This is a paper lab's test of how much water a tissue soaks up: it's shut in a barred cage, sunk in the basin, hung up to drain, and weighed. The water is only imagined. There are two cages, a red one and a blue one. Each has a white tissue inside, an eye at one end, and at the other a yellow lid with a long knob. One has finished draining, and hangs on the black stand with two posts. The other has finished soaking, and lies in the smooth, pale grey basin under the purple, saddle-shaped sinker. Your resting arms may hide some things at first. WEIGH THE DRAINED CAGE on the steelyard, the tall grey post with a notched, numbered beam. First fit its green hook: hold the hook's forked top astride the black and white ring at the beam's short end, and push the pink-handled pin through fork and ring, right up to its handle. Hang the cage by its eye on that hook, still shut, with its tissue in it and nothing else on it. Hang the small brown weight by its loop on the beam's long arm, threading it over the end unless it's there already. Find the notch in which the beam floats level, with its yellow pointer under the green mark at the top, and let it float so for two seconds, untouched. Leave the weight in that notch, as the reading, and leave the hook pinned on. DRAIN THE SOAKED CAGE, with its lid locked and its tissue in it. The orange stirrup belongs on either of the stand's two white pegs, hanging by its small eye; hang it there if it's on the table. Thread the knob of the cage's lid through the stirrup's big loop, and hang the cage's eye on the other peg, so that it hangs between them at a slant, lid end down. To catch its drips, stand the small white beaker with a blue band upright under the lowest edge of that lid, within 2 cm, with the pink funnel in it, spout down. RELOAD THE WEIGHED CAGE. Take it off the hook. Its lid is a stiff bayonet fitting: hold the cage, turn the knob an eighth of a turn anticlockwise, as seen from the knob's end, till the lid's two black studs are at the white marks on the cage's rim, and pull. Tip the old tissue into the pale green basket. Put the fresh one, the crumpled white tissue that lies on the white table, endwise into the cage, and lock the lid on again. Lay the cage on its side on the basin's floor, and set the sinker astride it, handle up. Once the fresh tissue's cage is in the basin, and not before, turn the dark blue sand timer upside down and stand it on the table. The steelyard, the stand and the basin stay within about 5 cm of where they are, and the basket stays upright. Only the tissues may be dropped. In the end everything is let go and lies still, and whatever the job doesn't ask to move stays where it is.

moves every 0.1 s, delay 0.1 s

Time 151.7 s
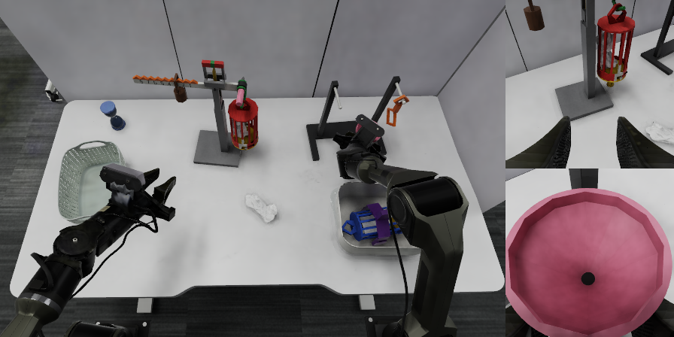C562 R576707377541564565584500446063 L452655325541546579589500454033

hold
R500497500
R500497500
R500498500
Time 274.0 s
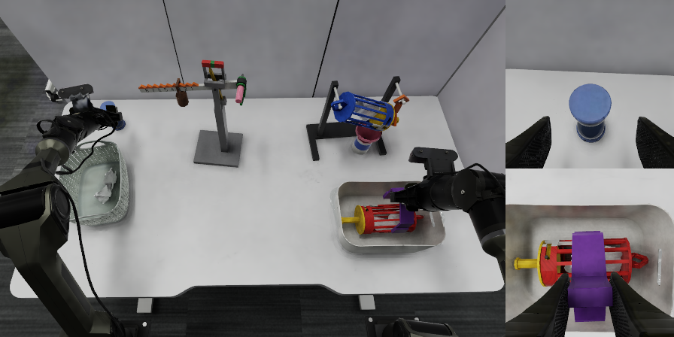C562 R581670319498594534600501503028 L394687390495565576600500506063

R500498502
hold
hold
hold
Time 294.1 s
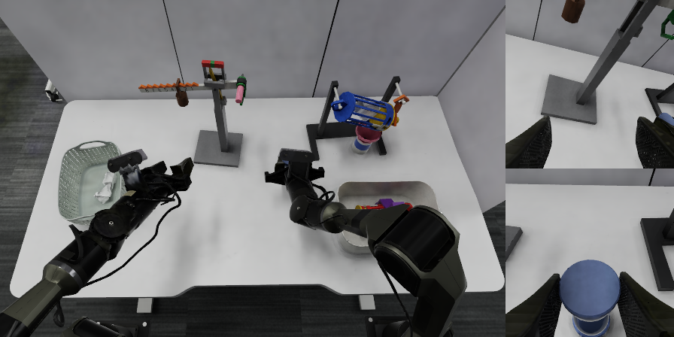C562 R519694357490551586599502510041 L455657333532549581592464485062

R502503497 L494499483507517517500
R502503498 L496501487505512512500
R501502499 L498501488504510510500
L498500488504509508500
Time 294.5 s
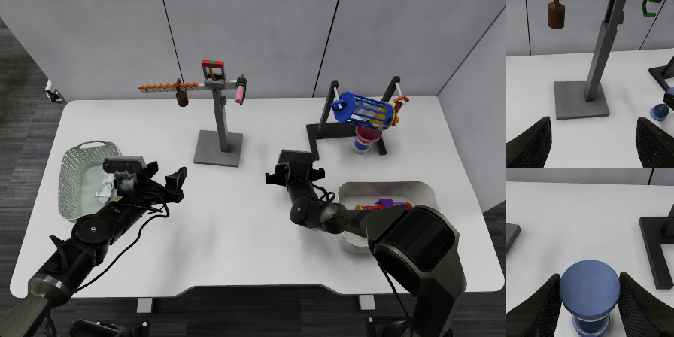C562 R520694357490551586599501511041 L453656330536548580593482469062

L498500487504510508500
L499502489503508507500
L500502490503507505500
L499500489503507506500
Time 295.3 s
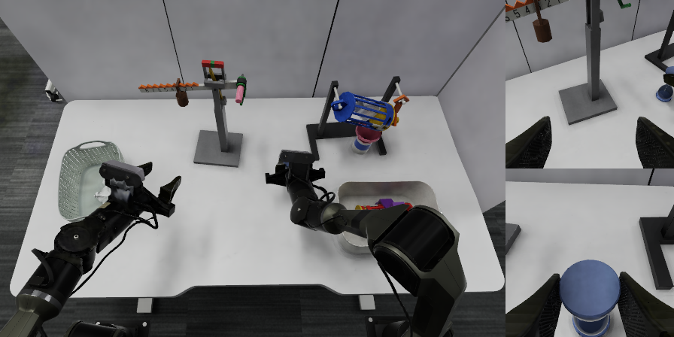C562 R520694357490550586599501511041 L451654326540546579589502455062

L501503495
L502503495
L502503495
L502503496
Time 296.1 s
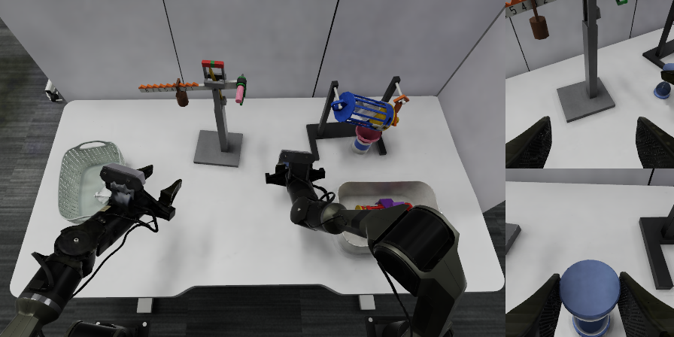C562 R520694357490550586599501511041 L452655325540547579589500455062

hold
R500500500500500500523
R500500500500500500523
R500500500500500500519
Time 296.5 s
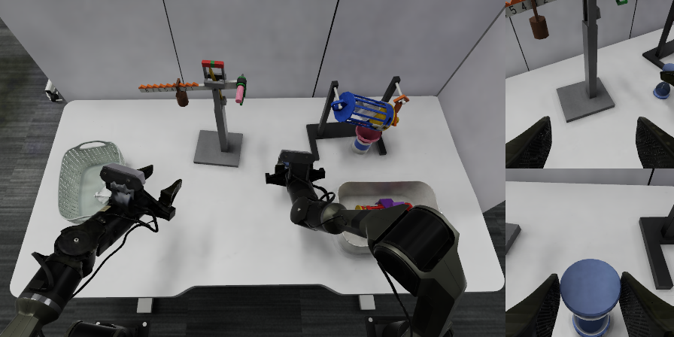C562 R520695357491551586599500511061 L452655325540547579589500454062

R500499500
hold
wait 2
R500494492
R501489483
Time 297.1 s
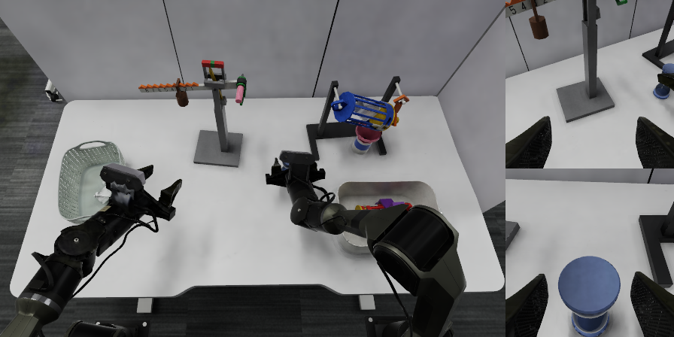C562 R520695355490551585599500511062 L452655325540547579589500454062

R502481475
R504474472
R505466471
R505460470
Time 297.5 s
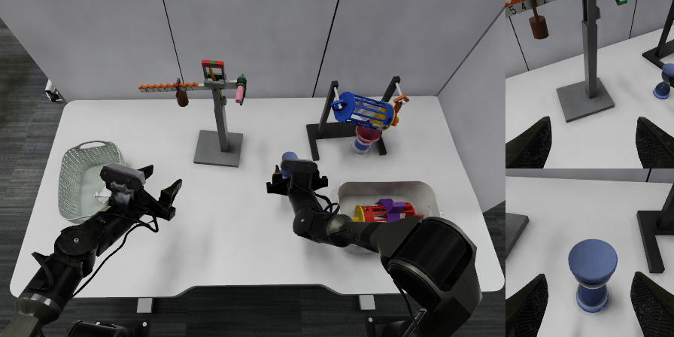C562 R520689347490551585599500512062 L452655325540547579589500454062

R505463475
R505469480
R504481489
R503490494
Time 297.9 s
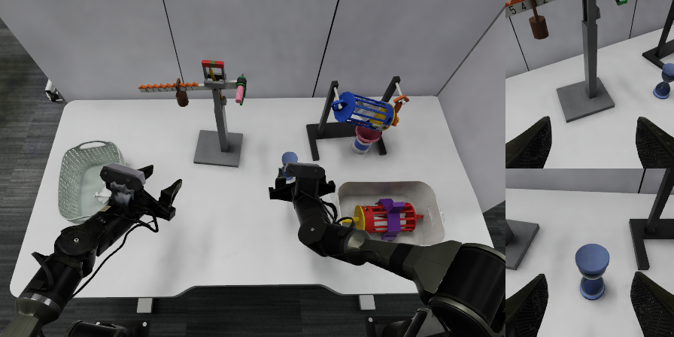C562 R521678340490550586599500511062 L452655325540547579589500454062

R502495498
R501496499
R501496499
R501496499
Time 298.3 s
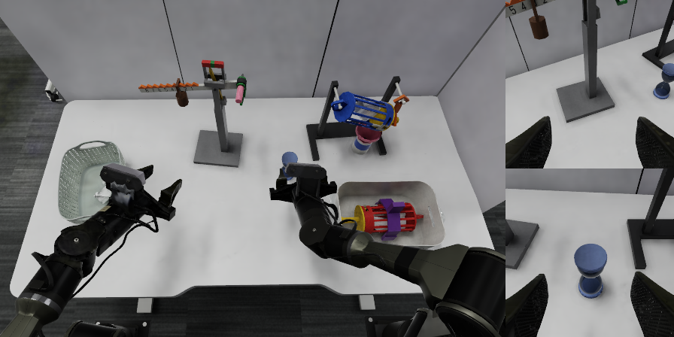C562 R522678340490550586599500511062 L452655325540547579589500454062

R501497499
hold
hold
hold
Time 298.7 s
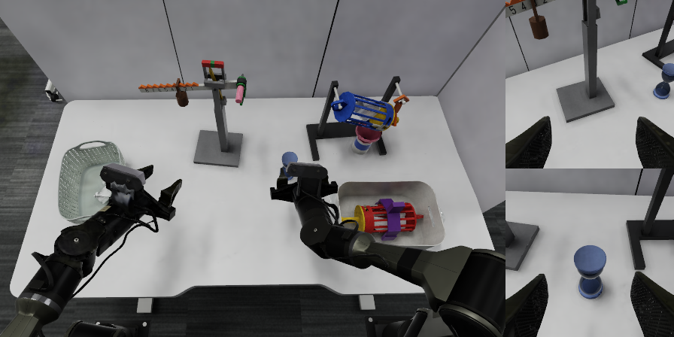C562 R522677339490550586599501511062 L452655325540547579589500454062

hold
hold
hold
hold
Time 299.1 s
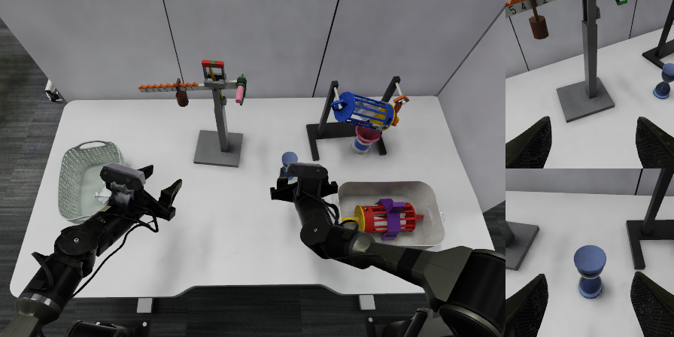C562 R522677339490550586599501511062 L452655325540547579589500454062

hold
hold
hold
hold
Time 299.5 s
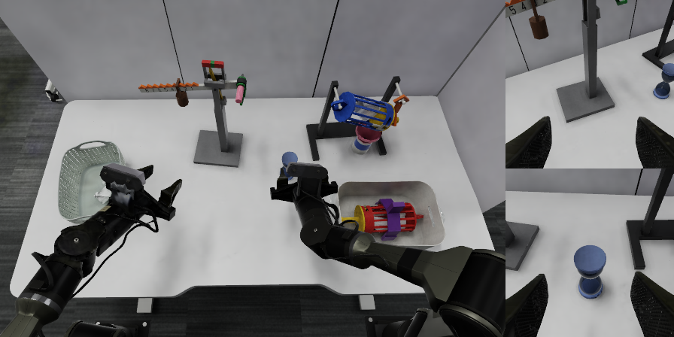C562 R522677339490550586599501511063 L452655325540547579589500454062

hold
hold
hold
hold
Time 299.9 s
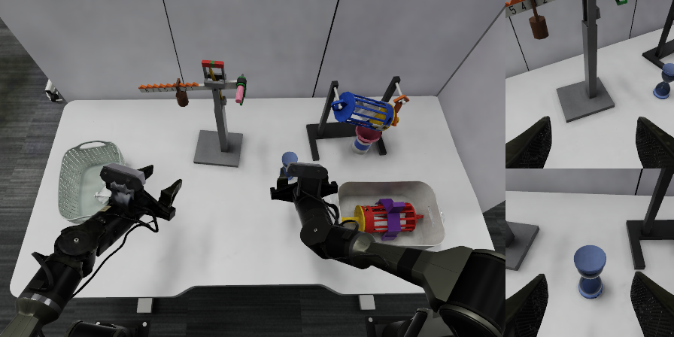C562 R522677339490550586599501511063 L452655325540547579589500454062

done
